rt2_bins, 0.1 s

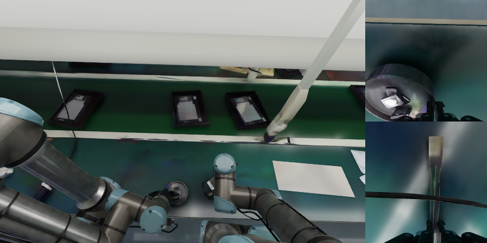R 273 -262 21, 15 -26 -95, 86 51 -1, 9. L 214 35 45, 56 -4 -82, -1 100 -6, 6. Camera -84 -26 935, 62 0 -78, 2 -100 2

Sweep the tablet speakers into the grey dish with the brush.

0 128 128 128 128 128 128 255 128 128 128 128 128 128 255
